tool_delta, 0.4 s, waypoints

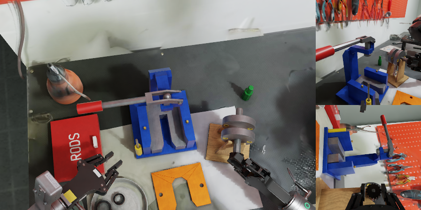R 178 792 174, -76 -14 64, 17 -99 -2, 31. L -100 776 169, 70 24 67, 69 -1 -72, 21. Camera 918, 0 93 36, 100 0 0

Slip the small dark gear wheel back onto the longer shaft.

R500500501500500500491 L500500500500500500501
